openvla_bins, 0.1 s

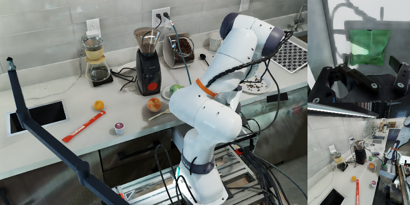R 333 153 1535, -8 65 76, -92 25 -31, 88. Camera 966, 0 -77 -64

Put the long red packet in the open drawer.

130 120 114 123 131 127 255
